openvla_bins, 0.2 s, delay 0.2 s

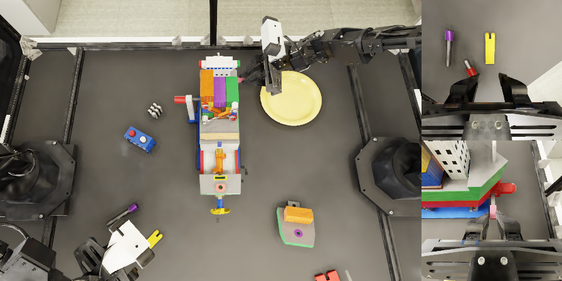R 90 -169 696, -77 21 60, -1 -95 33, 13. L -186 270 566, 13 19 97, 72 66 -22, 38. Camera 684, -1 -32 -95

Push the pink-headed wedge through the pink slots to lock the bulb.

126 128 128 128 128 128 0 128 128 128 128 128 128 154
